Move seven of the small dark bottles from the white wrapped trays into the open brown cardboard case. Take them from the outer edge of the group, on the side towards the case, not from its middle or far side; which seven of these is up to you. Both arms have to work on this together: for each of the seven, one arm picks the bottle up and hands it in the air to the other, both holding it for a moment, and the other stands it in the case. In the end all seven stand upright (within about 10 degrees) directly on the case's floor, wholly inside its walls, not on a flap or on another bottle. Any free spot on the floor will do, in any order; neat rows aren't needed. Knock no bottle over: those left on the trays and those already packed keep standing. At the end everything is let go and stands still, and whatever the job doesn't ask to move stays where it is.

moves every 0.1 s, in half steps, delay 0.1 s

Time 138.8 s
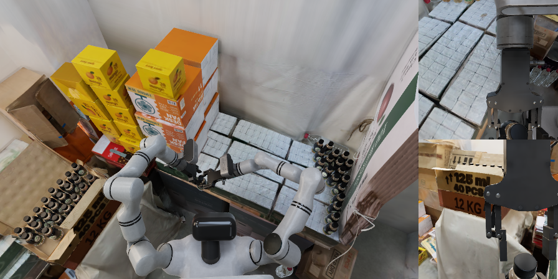C557 R485774370417556498497500600045e590707340 L485761369547588501503500400046e433671321

L504510500
L506512501
L508514501
L506514501
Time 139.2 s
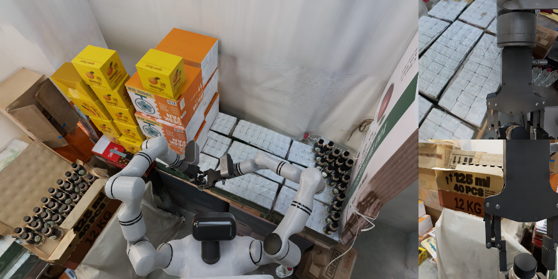C557 R485774370417556498497500600045e590707340 L487764369547588501503500400046e433672321

L506512501
L504506500500500500460
L502502500500500500460
L500502500500500500467
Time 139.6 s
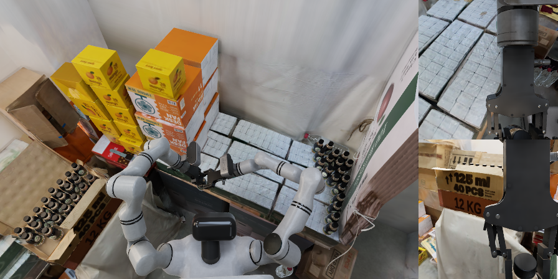C557 R485774370417556498497500600045e590707340 L488765369547588501503500400029e434672322

L500500500500500500476
L500500500500500500476
L498500500500500500476
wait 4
R500500500500500500516
R500500500500500500516
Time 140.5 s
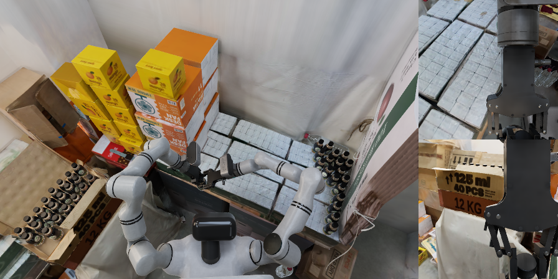C557 R485774370417556497497500600045e590708340 L488765369547588501503500400025e434672322

R500500500500500500515
hold
hold
hold
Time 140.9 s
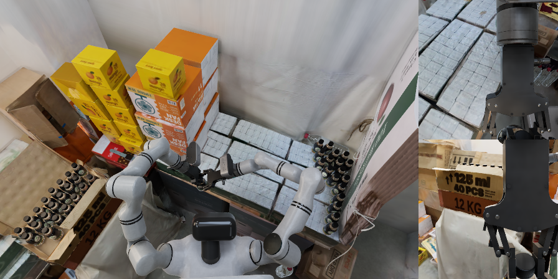C557 R485774370417556497497500600060e590708339 L487766369547588501503500400025e434672322

hold
R508500501 L494496501
R514500501 L486492501
R530500501 L466486497500496500490
R542500500 L453480491500492500490
R554502501 L443476486500484500490
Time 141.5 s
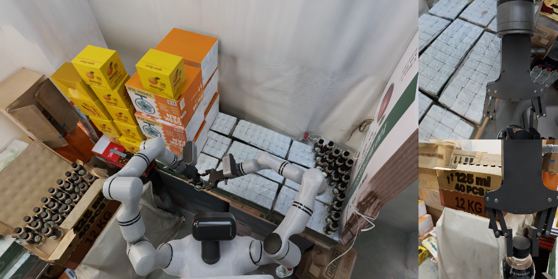C557 R489774370417556497496500600060e592708338 L483764369547588502505500400025e431671320

R558502502 L442474482500478498490
R554500501 L440474480502474498490
R550500501 L440474478504470498490
R536500502e520512484 L442474476504470496490
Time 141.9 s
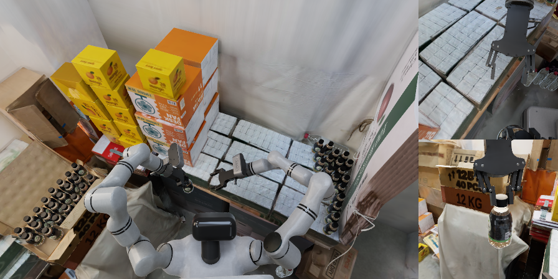C557 R499774370417556497497500600060e597708334 L470760364546588509522499402025e421668309

R526500501e515512489 L442472478504472496490
R512504497 L442472478504474496490
R506504497 L444472478504474496490
R502500500 L444474476504474498490
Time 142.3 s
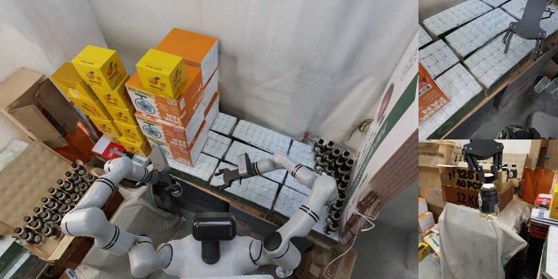C557 R503774370417556498497500600060e600709332 L457755359544587520543499410025e409669293

L446474476504474498490
L446472476506476499490
L446472478506476499490
L444474480506476497490
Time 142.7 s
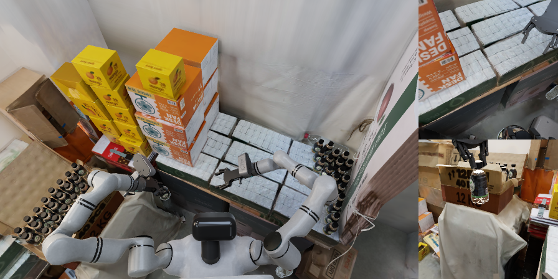C557 R503774371417556498497500600060e600709332 L445750353539587530562499421025e392683281

L438478478504474498490
L434482473502472500490
L436482473500470498490
L436484473500470498490
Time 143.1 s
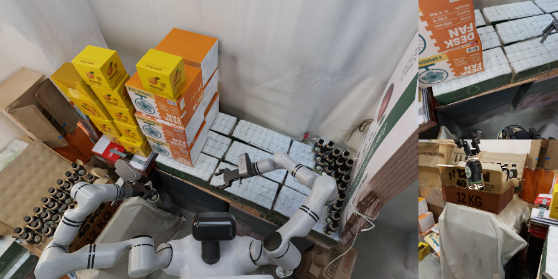C557 R503774370417556498497500600060e600709332 L432745348533586539576500435025e383699276

L434482475500470500490
L434484475500470500490
L434486473500470500490
L434492473500470500490
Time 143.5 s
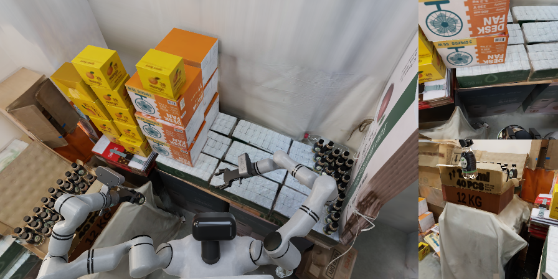C557 R503774370417556498497500600060e600709332 L419742343525586545588500452025e381705271

L434496473500470500490
L432498473500470500490
L432500473500470500490
L433500471500468500490
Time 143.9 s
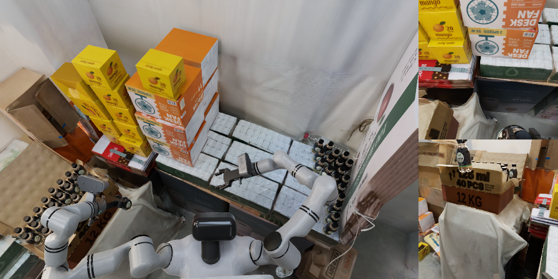C557 R503774370417556498497500600060e600709332 L406741337515586549596500472025e382709265

L433500471500468502490
L433500471498470502490e518498458
L433500471498470500490e521492454
L431500471498468500490
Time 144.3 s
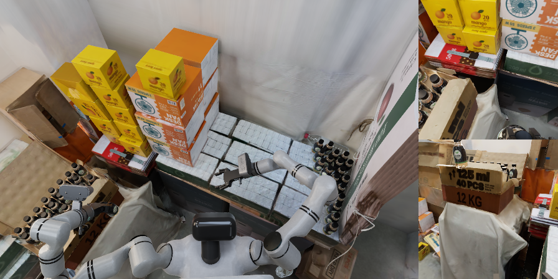C557 R503774370417556498497500600060e600709332 L393741331504586550600500493025e384711259

L433500471500468500490
L433500471498468500490
L433500471498470500490e523484468
L433500471498470500490e526478466
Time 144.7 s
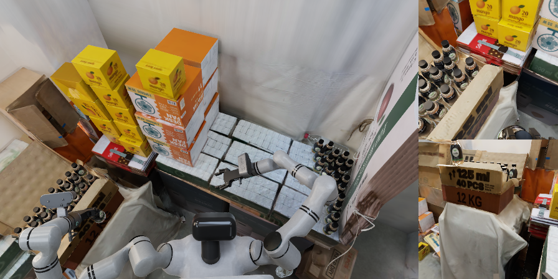C557 R503774370417556498497500600060e600709332 L379741325493587549599500514025e386710253

L433500469498468500490
L433500471496468502490
L433500471498470500490
L433498471498470500490
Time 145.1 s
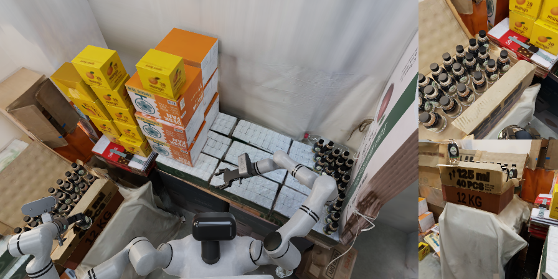C557 R503774370417556498497500600060e600709332 L365741319483588545593500536025e390707249

L433498471498470500490e513476493
L432498473496470500490e512472497
L433498471496470500490
L435498471496470500490
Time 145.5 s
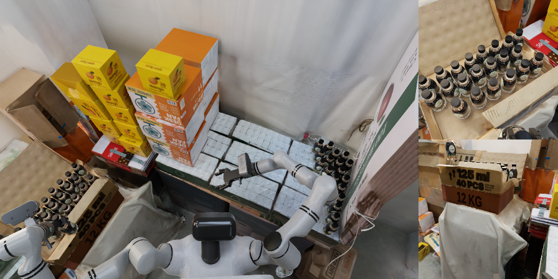C557 R503774370417556498497500600060e600709332 L352741313475589539584499555025e392703249

L433498471496470500490
L432498473496470500490
L434498473498472500490
L438496476498474498490
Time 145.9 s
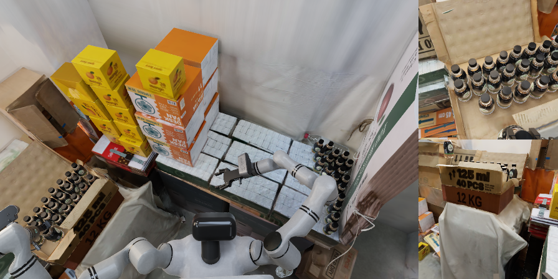C557 R503774370417556498497500600060e600709332 L338741307469590531570499572025e391699252

L446496480500476498490
L459494490500482500490
L467496491500486500490
L473496493500490500490
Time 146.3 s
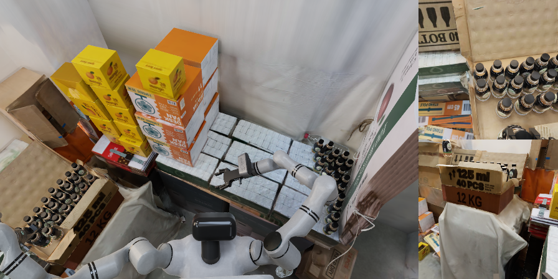C557 R503774370417556498497500600060e600709332 L329741302467591525557498582025e390696256

L476496496500492500490
L480496498500492500490
L482496498500494500490
L486496499
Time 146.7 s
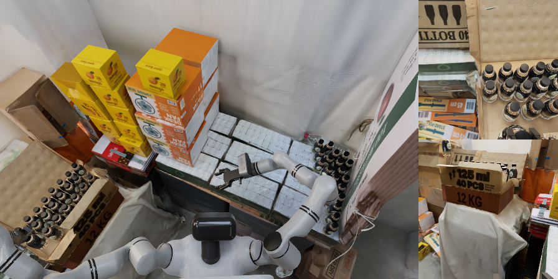C557 R503774370417556498497500600060e600709332 L324741300466591523551497586025e389695259

L488496499500496500490
L486498499500494500490
L484496498500494502490
L490496501
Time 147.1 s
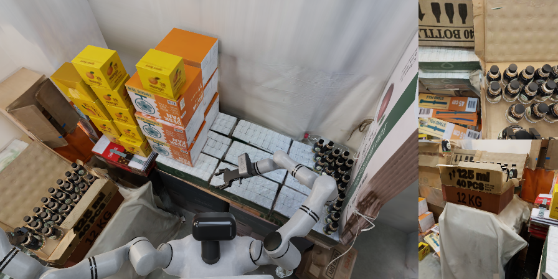C557 R503774370417556498497500600060e600709332 L322741299466592522548497588025e389694261

L496496504
L498498504
L498498502
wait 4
L491504505
L485510509
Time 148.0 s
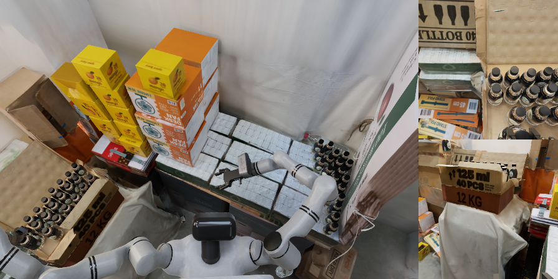C557 R503774370417556498497500600060e600709332 L321741299465591521547498588025e389694262

L472522519
L459530526
L459538532
L464544535
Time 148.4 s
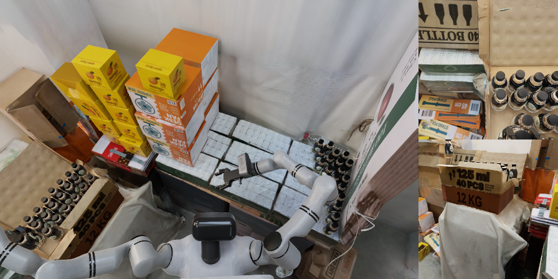C557 R503774370417556498497500600060e600709332 L314747301465592520547499588025e386696267

L475558526
L484566516
L491572507
L496574502
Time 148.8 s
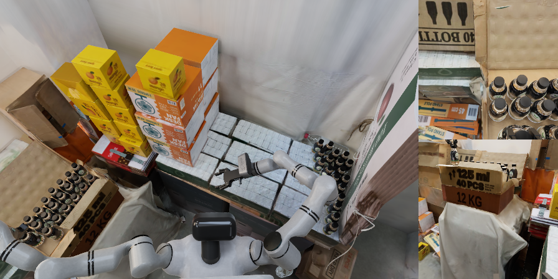C557 R503774370417556498497500600060e600709332 L309758306465591521547498588025e383702268

L498576498
L501576494
L500574496
L500570496
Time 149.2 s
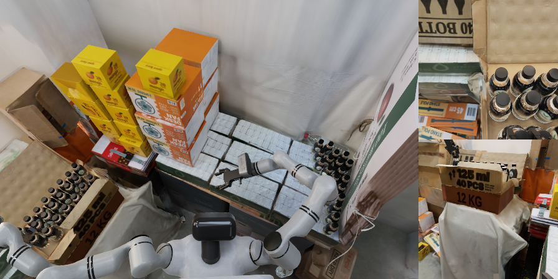C557 R503774370417556498497500600060e600709332 L309772306465591521548498588025e382710264

L502552498
L502534500
L500516500502500498522
L502508500500500498522
